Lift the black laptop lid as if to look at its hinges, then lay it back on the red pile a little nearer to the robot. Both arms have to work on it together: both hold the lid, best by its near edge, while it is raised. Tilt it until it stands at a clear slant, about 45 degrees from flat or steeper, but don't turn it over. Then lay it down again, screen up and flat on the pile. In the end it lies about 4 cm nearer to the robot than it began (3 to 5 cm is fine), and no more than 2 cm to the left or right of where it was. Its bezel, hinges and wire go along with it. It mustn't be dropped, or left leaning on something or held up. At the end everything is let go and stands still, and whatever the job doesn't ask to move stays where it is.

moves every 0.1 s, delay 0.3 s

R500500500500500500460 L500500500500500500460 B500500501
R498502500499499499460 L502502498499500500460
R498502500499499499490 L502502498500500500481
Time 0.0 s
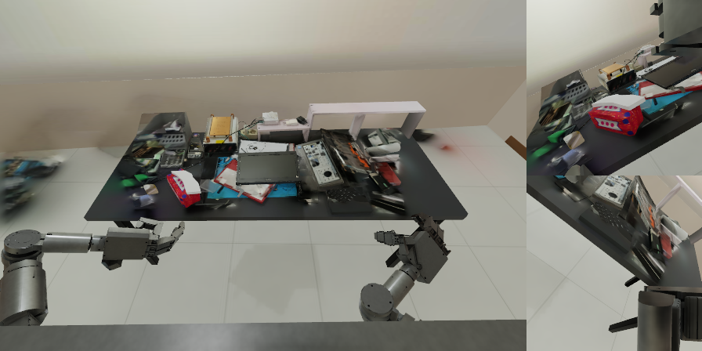C547 R610668343481568571402493482124e605634239 L404669348468542585594506533129e389629257 E500547

R499502500499499500484 L501501499500500500478
R499502500499499500506 L501501499499500500508
R498503499 L501501499
R499502500 L501501499
hold
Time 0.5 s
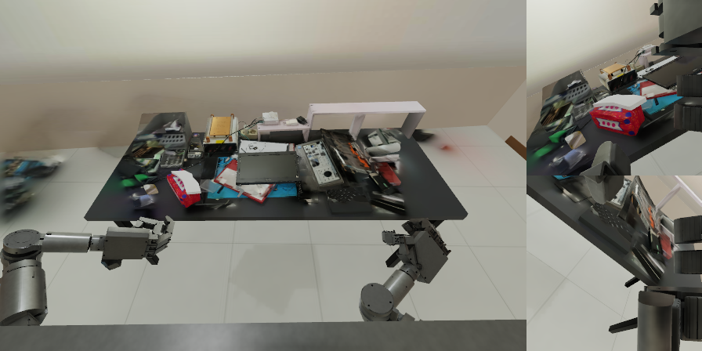C547 R610668343481567572402492482062e605634239 L404669348468542585594506533061e389629257 E500547

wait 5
L503499501501500499500e500500500
L512497504503500497500e503501497
L523494506505500494500e506502494
L534491507507499491500e509503490
L542487508508498489500e512504486
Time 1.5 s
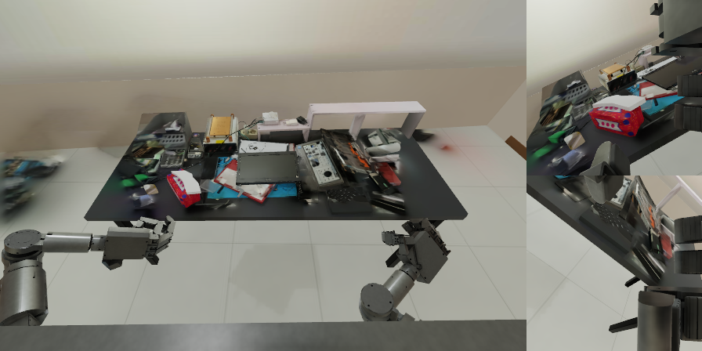C547 R610668343481568571402492482063e605634239 L405669349468542585594505533061e390630256 E500547

L548483507508496486500e514504484
L550479505507494482500e516504481
L550477503505493479500e517503480
L548476501503491478500e517502479
L544478498500489477500e518502476
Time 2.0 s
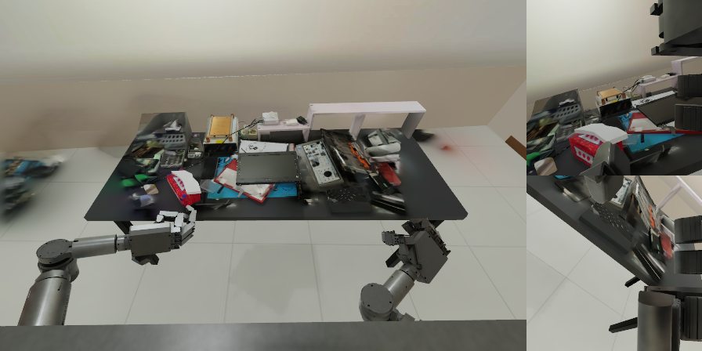C547 R610668343481568571402492481063e605634239 L427662353472535589591480536062e396631250 E500547

L539483495496488476500e518500475
L534490494491487476500e517499476
L532498490488488476500e517498477
L530505486485489478500e516497478
L529511484482490480500e514496479
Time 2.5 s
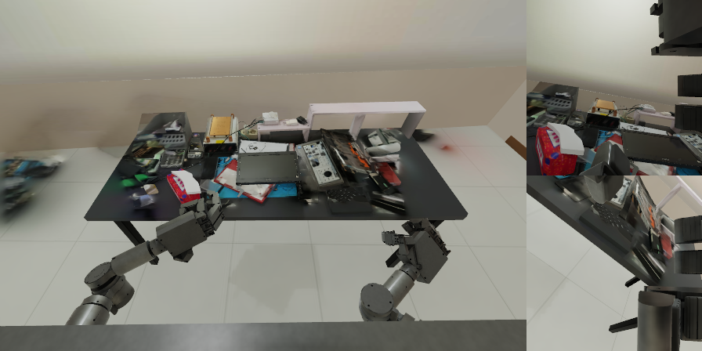C547 R610668343481568571402492481063e605634239 L450652353472546584566446552062e405632239 E500547

L527517481482492482500e513496481
L527519480482494485500e511495484
L526518480483495488500e509496486
L522517480486497491500e507496488
L517512484489498493500e505497492
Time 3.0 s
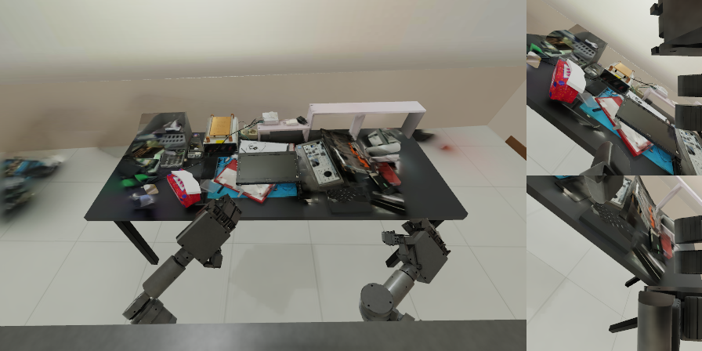C547 R610668343481568571402492481063e605634239 L466656346482577561532446578062e413631228 E500547

L510507491494499496500e503498496
L503503497e502499499
hold
hold
hold
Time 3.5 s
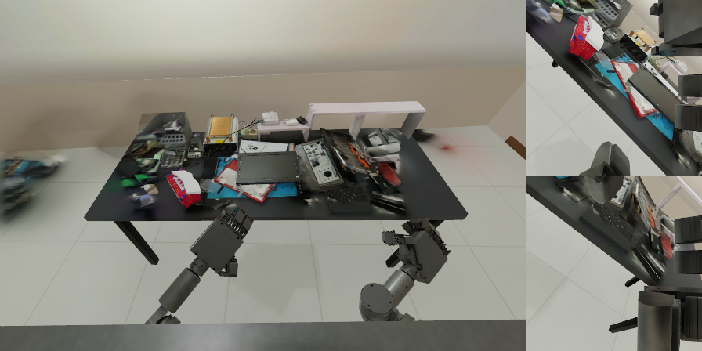C547 R610668343481568571402492481063e605634239 L476663338491589544522458588062e416629223 E500547

hold
R497498501500499499500e500500499
R491494505501496498500e499500499
R483489510503492496500e497500498
R474485514504488494500e496500497
R465481517504485491500e495500497
R457479517504483489500e493500497
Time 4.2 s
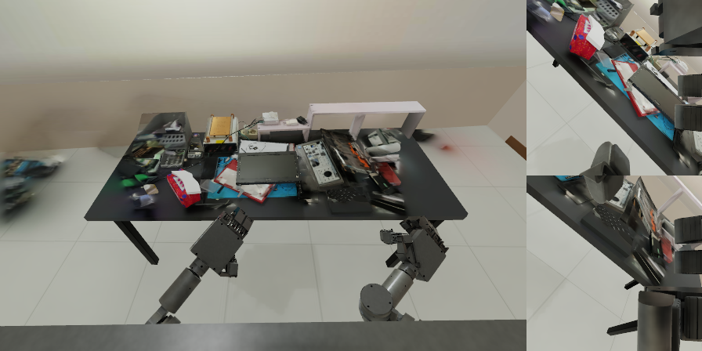C547 R609667344481568571402494479063e605634239 L476663338491589544522459588062e417629223 E500547

R449478515504481487500e493500496
R441478512504479485500e492500495
R437479507504478483500e492500494
R433484502503477481500e492500494
R431489497503478479500e491500494
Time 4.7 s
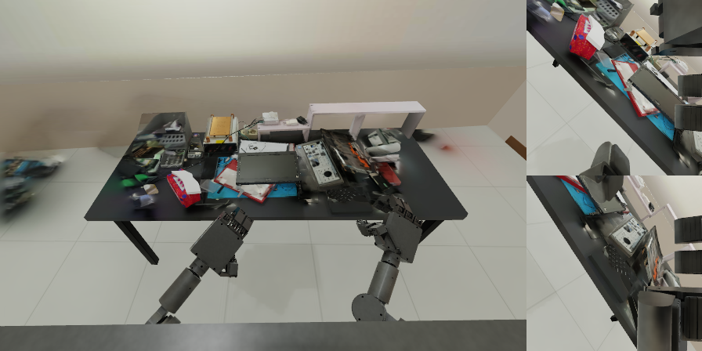C547 R585656353471567569416517449063e602634237 L476663338491589544522459588062e417629223 E500547

R432493493503479478500e490499495
R435498489503480477500e491499494
R440504485502481477500e491499494
R447509483502483477500e492499494
R454513483501485477500e492499495
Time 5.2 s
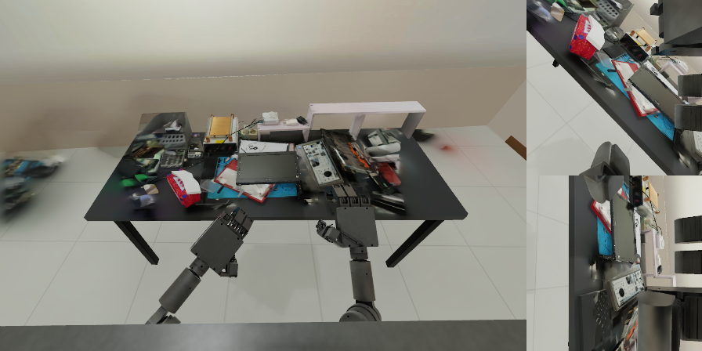C547 R548649351471574561456546423063e597634234 L476663338491589544522459588062e417629223 E500547

R461514483501487479500e493499495
R469516484501490480500e494499496
R477514488501492483500e495499497
R483513490501494487500e495499498
R489509493501496490500e496499498
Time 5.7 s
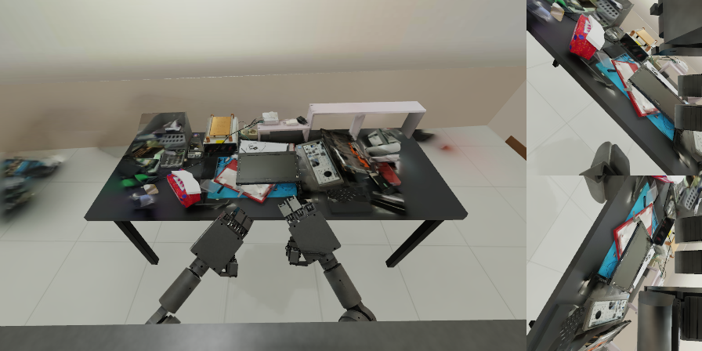C547 R524655343486581557498557418063e593634231 L476663338491589544522459588062e417629223 E500547

R494505496500497494500e498499499
R498501499e500500500
hold
hold
hold
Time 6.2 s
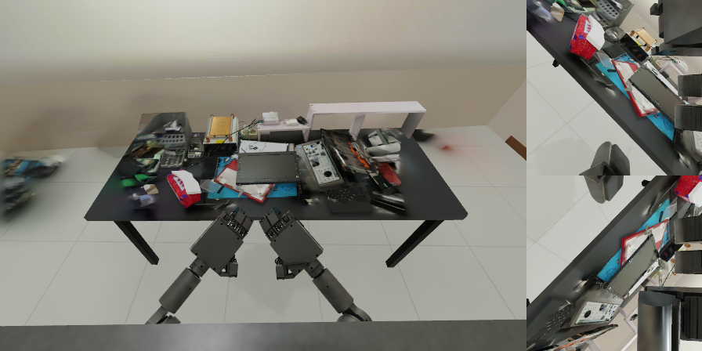C547 R515661338498582557520556420063e591634230 L476663338491589544522459588062e417629223 E500547

hold
B505500500
B510499500
B515499500
B518498500
B519498500
B519497500
B519497500
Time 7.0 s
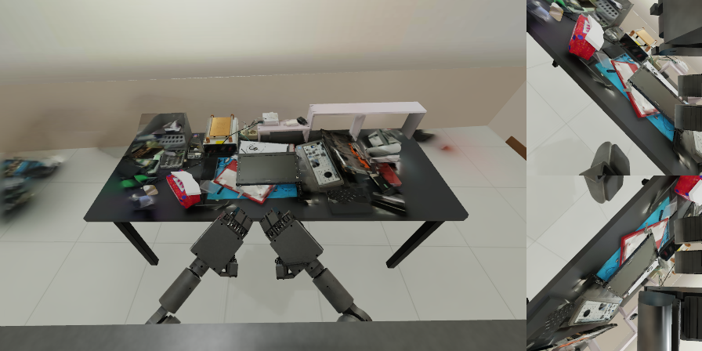C547 R515661338499582558520557420063e591634230 L476663338491589544522459588062e417629223 E500547

B519496500
B519496500
B520496500
B520496500
B520496500
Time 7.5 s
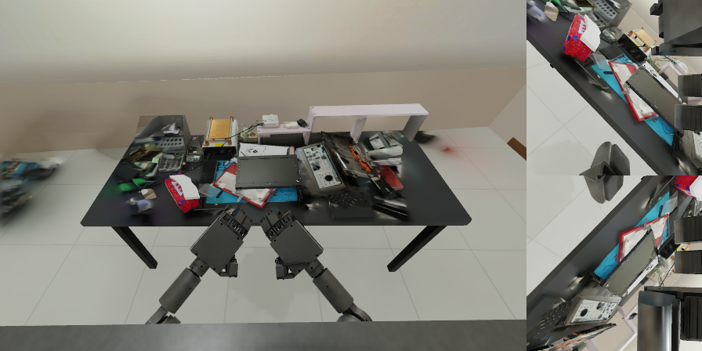C547 R515661338499582558520557420063e591634230 L476663338491589544522459588062e417629223 E500547

B520496500
B519496500
B519496500
B519497500
B519497500
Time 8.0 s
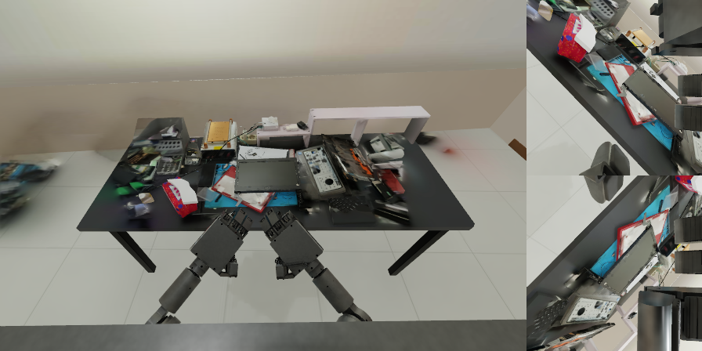C547 R515661338499582558520557420063e591634230 L476663338491589544522459588062e417629223 E500547

B519497500
B519496500
B519496500
B520496500
B520496500
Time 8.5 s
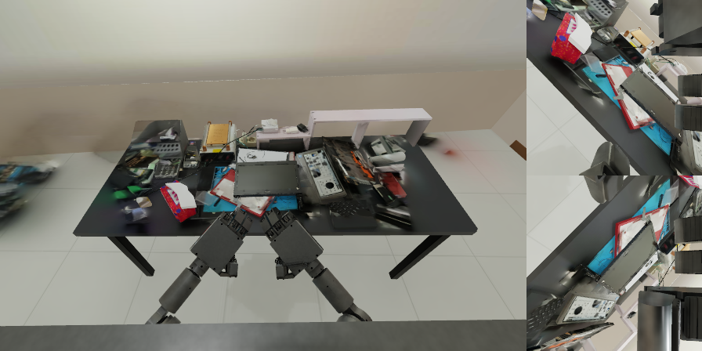C547 R515661338499582558520557420063e591634230 L476663338491589544522459588062e417629223 E500547

B520496500
B520496500
B519496500
B519496500
B519496500
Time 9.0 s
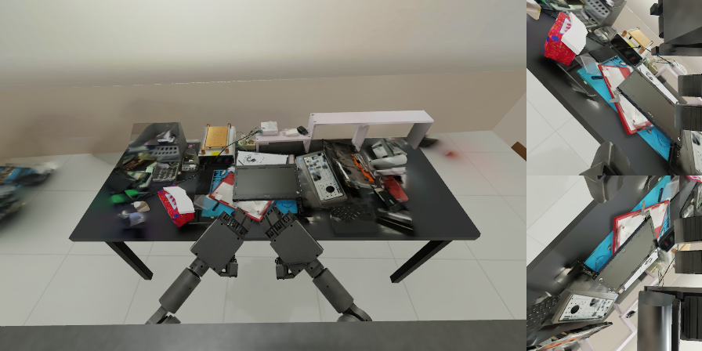C547 R515661338499582558520557420063e591634230 L476663338491589544522459588062e417629223 E500547

B519497500
B519497500
B519497500
B519496500
B520496500
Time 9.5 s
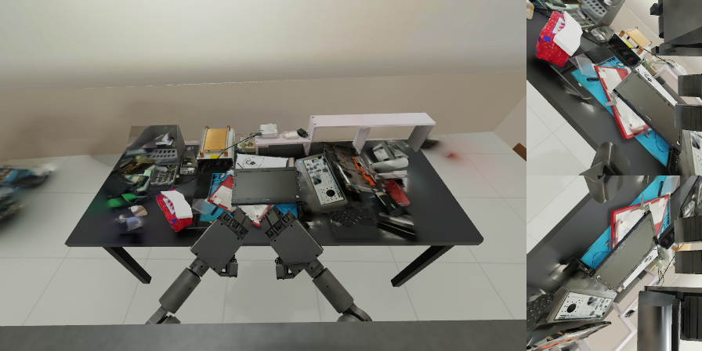C547 R515661338499582558520557420063e591634230 L476663338491589544522459588062e417629223 E500547

B520496500
B520496500
B519496500
B519496500
B519496500
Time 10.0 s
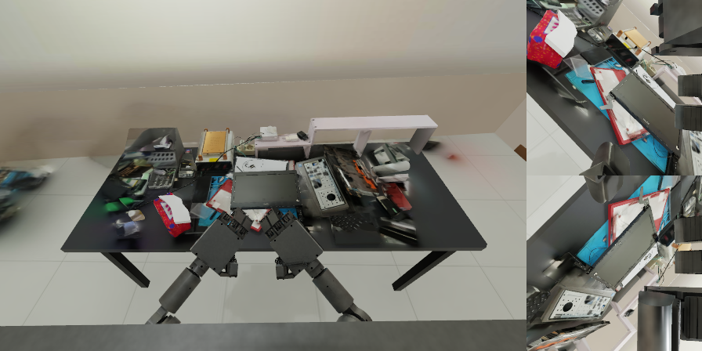C547 R515661338499582558520557420063e591634230 L476663338491589544522459588062e417629223 E500547

B519496500
B520496500
B520497500
B520497500
B519497500
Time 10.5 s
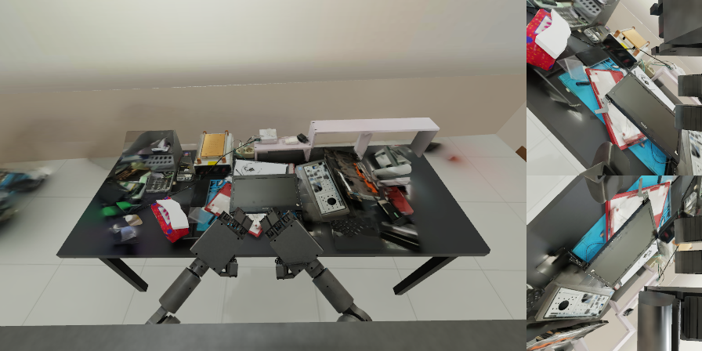C547 R515661338499582558520557420063e591634230 L476663338491589544522459588062e417629223 E500547

B519496500
B519496500
B519496500
B519496500
B519496500
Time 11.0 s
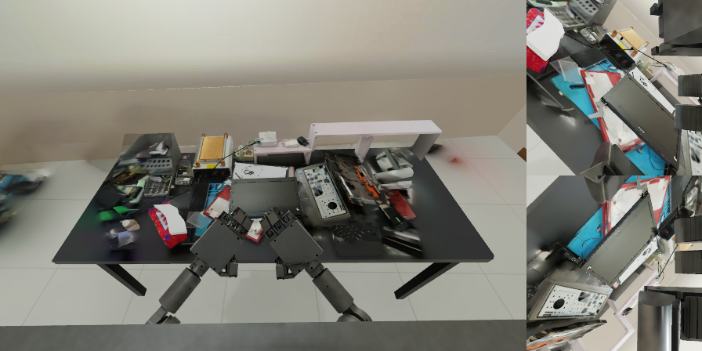C547 R515661338499582558520557420063e591634230 L476663338491589544522459588062e417629223 E500547

B519496500
B520496500
B520496500
B520496500
B520496500
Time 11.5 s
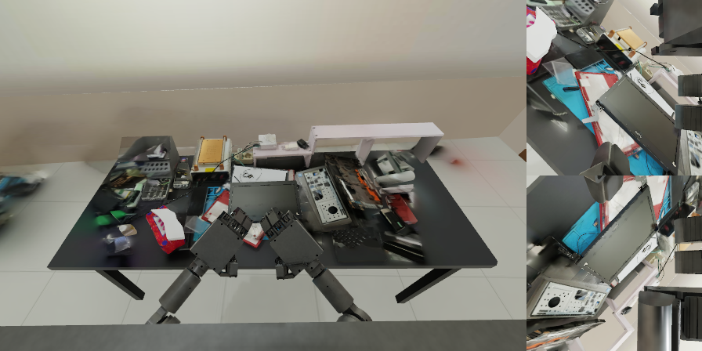C547 R515661338499582558520557420063e591634230 L476663338491589544522459588062e417629223 E500547

B519497500
B519497500
B519497500
B519496500
B519496500
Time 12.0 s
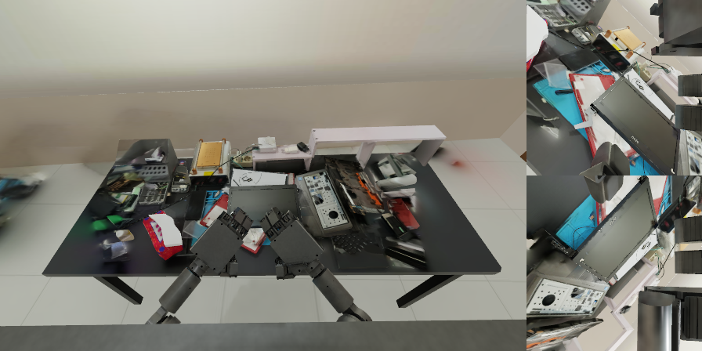C547 R515661338499582558520557420063e591634230 L476663338491589544522459588062e417629223 E500547

B519496500
B519496500
B520496500
B520496500
B520496500
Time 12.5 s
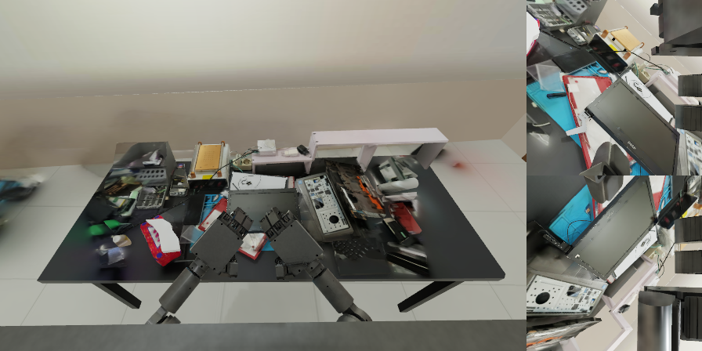C547 R515661338499582558520557420063e591634230 L476663338491589544522459588062e417629223 E500547

B519496500
B519496500
B519497500
B519497500
B520497500
